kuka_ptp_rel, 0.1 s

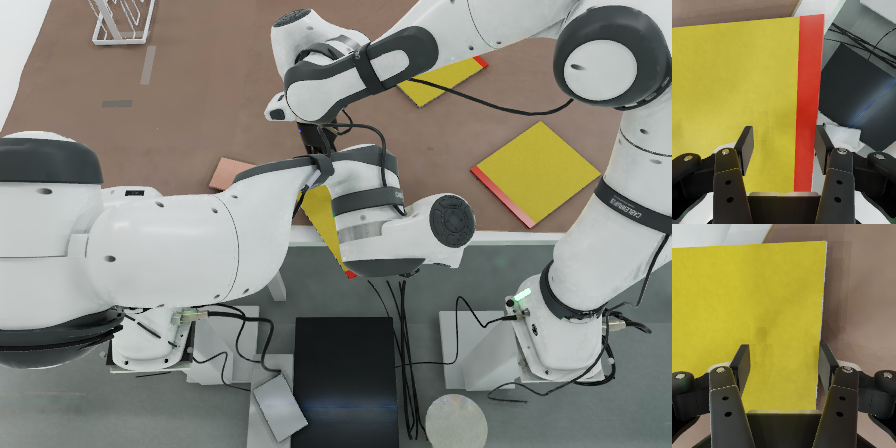R joints 27 20 32 -115 2 113 -63, 204 47 38, -37 -18 -91, 75 52 -41, 55. L joints 8 -32 -100 -130 -14 125 -21, 62 -52 39, 28 21 -94, -79 -51 -35, 55. Camera -319 8 926, 43 3 -90, 3 -100 -2

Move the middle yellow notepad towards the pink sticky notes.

R: PTP_REL {A1 0.05, A2 0.35, A3 -0.12, A4 0.07, A5 -0.17, A6 0.14, A7 0.07}
R: GRIP(55.4)
L: PTP_REL {A1 0.43, A2 -0.13, A3 -0.49, A4 -0.09, A5 -0.16, A6 0.50, A7 0.16}
L: GRIP(54.6)
